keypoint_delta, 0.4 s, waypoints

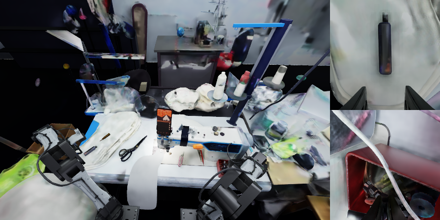R 369 825 342, -7 89 45, 9 46 -88, 8. L -522 786 434, 24 94 25, 73 -1 -68, 38. Camera 882, 0 71 70, 100 0 0

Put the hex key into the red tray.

R500500500499495511501505489 L500500500503500497497500503
